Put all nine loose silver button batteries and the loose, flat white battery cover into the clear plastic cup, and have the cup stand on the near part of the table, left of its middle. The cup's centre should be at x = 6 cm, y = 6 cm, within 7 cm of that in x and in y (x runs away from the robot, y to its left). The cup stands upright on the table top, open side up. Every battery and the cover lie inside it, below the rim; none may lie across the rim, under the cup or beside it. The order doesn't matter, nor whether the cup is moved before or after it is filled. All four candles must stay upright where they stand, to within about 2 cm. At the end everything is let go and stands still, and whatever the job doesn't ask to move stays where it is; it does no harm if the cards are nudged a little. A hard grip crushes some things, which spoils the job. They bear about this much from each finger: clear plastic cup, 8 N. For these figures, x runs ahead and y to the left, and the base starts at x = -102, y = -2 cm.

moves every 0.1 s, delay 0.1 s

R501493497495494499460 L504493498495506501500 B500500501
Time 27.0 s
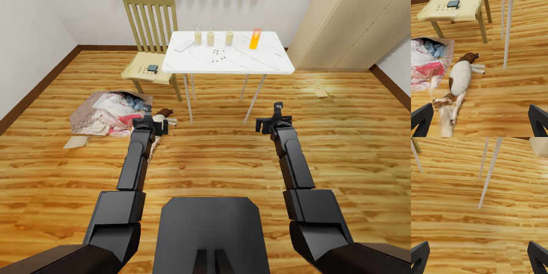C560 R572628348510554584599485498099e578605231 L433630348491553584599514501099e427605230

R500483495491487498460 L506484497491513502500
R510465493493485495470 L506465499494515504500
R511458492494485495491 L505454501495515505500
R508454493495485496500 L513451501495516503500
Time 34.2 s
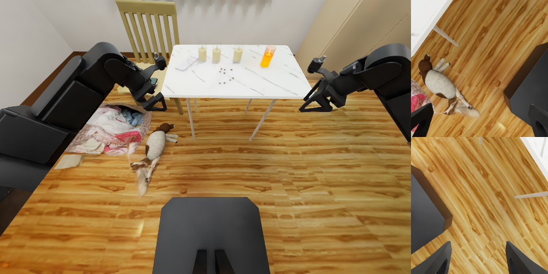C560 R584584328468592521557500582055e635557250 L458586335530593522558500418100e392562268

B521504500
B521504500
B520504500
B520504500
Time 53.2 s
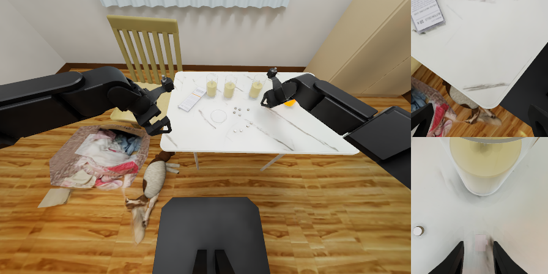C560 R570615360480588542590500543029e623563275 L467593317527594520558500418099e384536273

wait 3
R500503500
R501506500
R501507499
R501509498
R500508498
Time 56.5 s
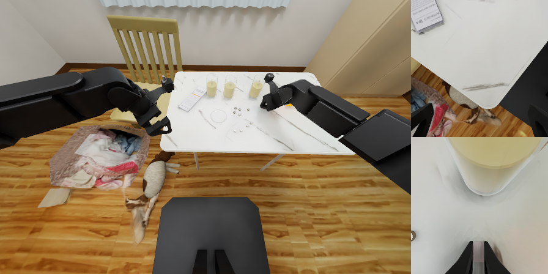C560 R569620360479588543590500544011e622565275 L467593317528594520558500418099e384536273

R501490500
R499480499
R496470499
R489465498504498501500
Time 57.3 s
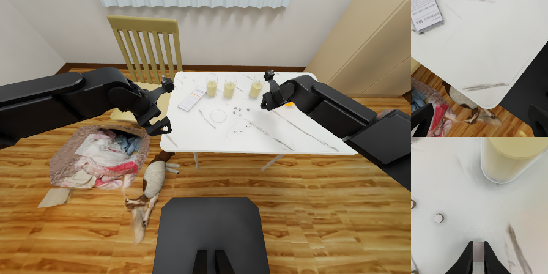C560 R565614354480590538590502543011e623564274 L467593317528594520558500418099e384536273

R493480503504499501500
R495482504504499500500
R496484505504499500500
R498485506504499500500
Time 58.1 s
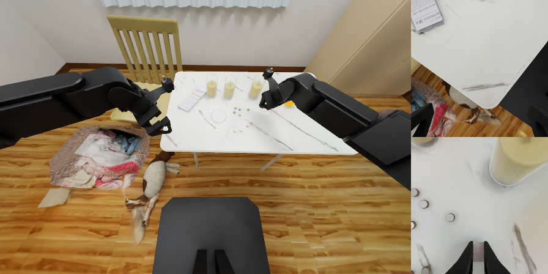C560 R563611353480590539590502543011e624564274 L467593317528594520558500418099e384536273

R500493504
R502498501
R501498501
hold
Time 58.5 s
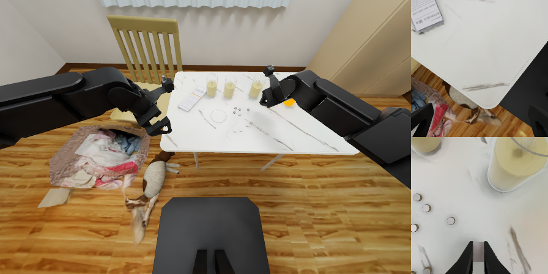C560 R563609354480589541590501543011e624563275 L467593317528594520558500418099e384536273

hold
hold
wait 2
R489499496498498499500
R478499492496496498500
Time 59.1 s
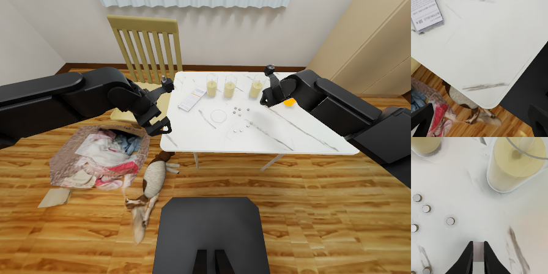C560 R564608354480589541590500544011e623563275 L467593317528594520558500418099e384536273

R464498490497494499500
R452500487497493499500
R460503487496493499500
R462501488497493500500
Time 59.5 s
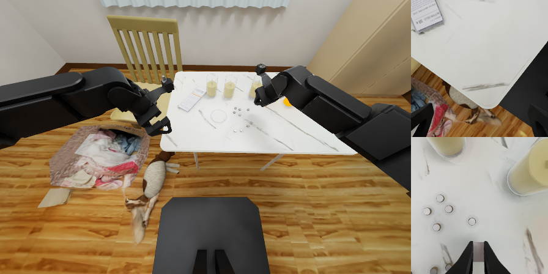C560 R554606351481591537588499548011e619564279 L467593317528594520558500418099e384536273

R463500488496495499500
R464502488497495499500
R460501488497493499500e482495520
R462502486496494498500e481491522
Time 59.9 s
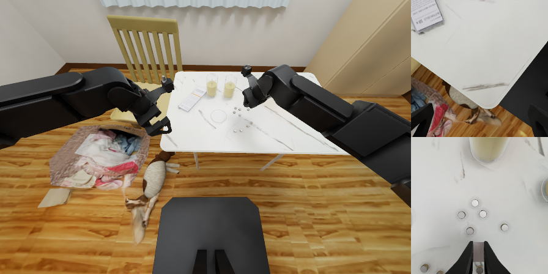C560 R543606348481593533586499552011e613565284 L467593317528594520558500418099e384536273

R466499488497494499500
R462501485496493499500
R461504484495494498500
R464501489497495499500e478490521
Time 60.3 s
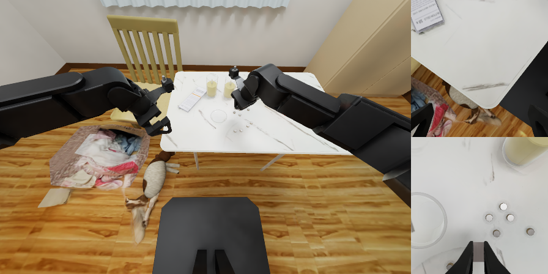C560 R532605344482595527583499556011e608563290 L467593317528594520558500418099e384536273

R464504488497495499500e478487521
R467507486496494496500
R468509486496494498500
R476523490496494499500
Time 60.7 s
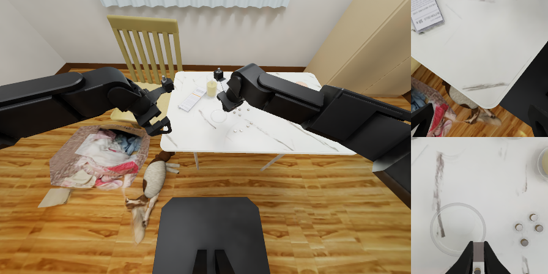C560 R520604340482596524579499561011e600560297 L467593317528594520558500418099e384536273

R491536496495495497500e487498507
R498533496494498496500e491493508
R500524495495497495500
R495515499496495497500
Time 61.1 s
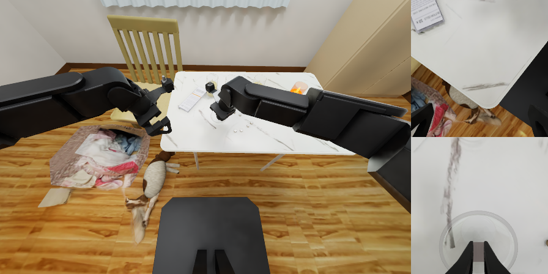C560 R517614338484597518575500566011e596559299 L467593317528594520558500418099e384536273

R495512500497497498509
R496508500497500499509
R497495500498497499506e497483509
R496484501498494499500e499474512
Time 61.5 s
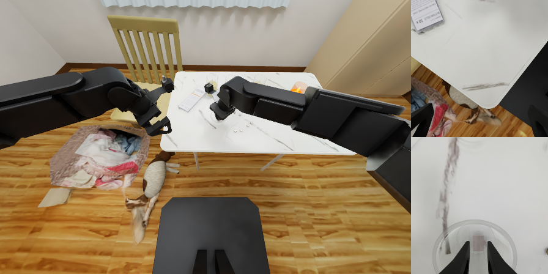C560 R516616338484598515573501568018e595558300 L467593317528594520558500418099e384536273

R504471507501492499500
R510469505499493500500
R525484507499494499508
R532495513500495500508e524478495
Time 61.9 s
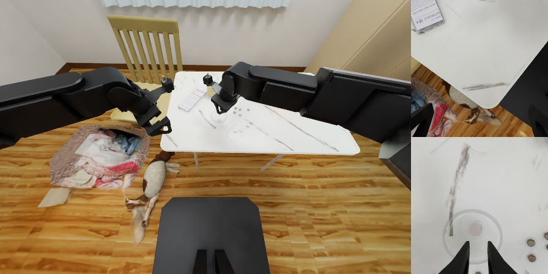C560 R517607340484598513566501575018e596549303 L467593317528594520558500418099e384536273

R527504508498499500505e517483496
R532507511499499497500
R532511508498495499500
R530511508498499498500
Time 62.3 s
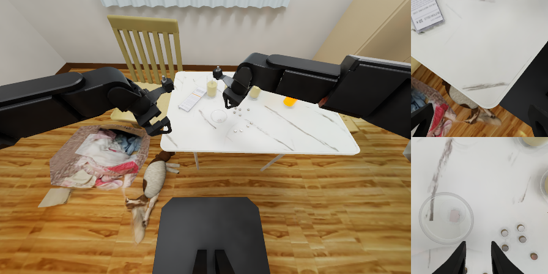C560 R527603344481597513557501582025e604542301 L467593317528594520558500418099e384536273

R534510511498500498500
R532509510498495499500
R531510509
R534511511498501498500
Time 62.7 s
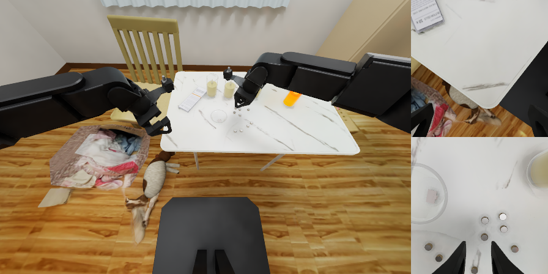C560 R538605348480597512552500586025e610540299 L467593317528594520558500418099e384536273

R528512508498496499500
R530511510
R525515509499502498500
R516518506
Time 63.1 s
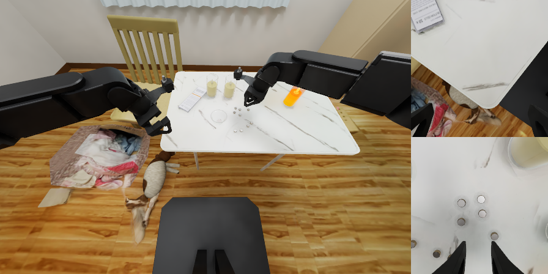C560 R547608352480597511548501588025e613538297 L467593317528594520558500418099e384536273

R513520503
R510519501
R508518499
R505518497497501499500
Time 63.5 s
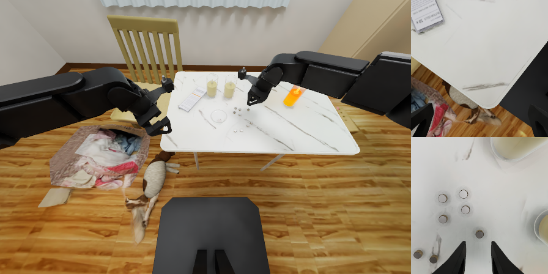C560 R551610355480597512549499587025e613538297 L467593317528594520558500418099e384536273

R504518496497501499500
R502519496
R501519496
R499520496497499498500
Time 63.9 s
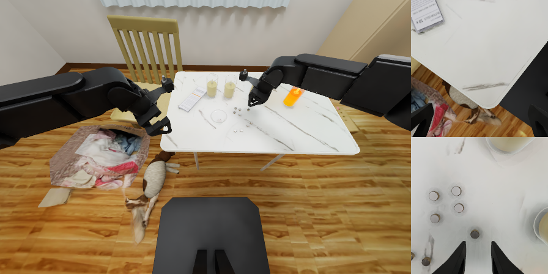C560 R553612356480597512550499587025e613539297 L467593317528594520558500418099e384536273

R497516496
R496513495
R497511495
R498511495
